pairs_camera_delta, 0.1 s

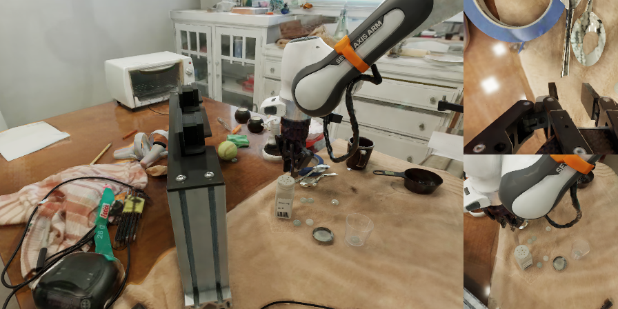R 164 45 785, 2 86 50, 45 44 -78, 32. Camera 491, -1 -86 -51

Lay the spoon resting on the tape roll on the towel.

position x=+1 y=+9 z=+7 rotation rx=+0.3 ry=-0.5 rz=+0.1
